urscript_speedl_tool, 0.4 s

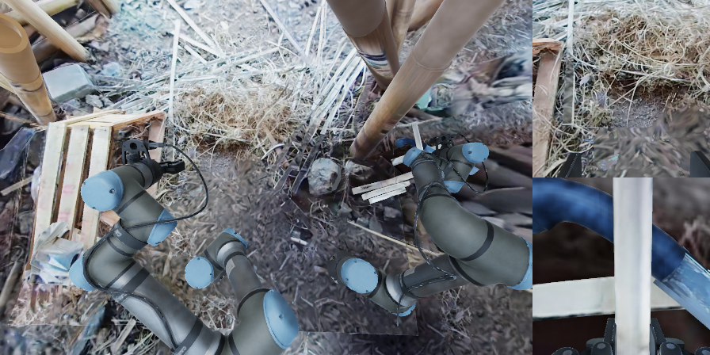R 738 1083 367, 4 96 27, 98 -9 20, 28. L -354 699 236, -1 86 51, 100 1 0, 87. Camera 1141, -4 97 25, 100 4 0

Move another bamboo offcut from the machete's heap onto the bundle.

speedl(in_tool([0.011, 0.004, -0.045, 0.00, 0.00, 0.00]), a=5) # right
rq_move(255) # right
speedl(in_tool([0.000, 0.000, 0.000, 0.00, 0.00, 0.00]), a=5) # left
rq_move(1) # left
